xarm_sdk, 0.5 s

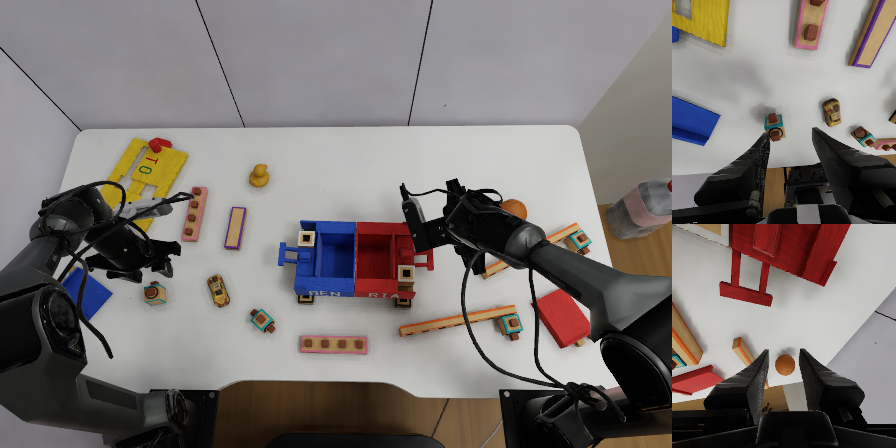R 321 -198 112, 33 -18 -93, 93 25 28, 41. L 250 380 90, -13 -10 -99, 15 -99 8, 56. Camera 12 8 854, 40 3 -92, 0 -100 -4
right.set_servo_cartesian([320.7, -197.9, 112.2, 163.1, 14.6, 100.6])
right.set_gripper_position(349)
left.set_servo_cartesian([250.4, 380.0, 90.1, 175.2, 8.4, 7.7])
left.set_gripper_position(474)

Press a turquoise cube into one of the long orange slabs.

right.set_servo_cartesian([299.5, -269.5, 77.1, 173.0, 26.3, 109.0])
right.set_gripper_position(342)
left.set_servo_cartesian([236.6, 400.8, 68.7, 180.1, 14.7, 12.6])
left.set_gripper_position(477)
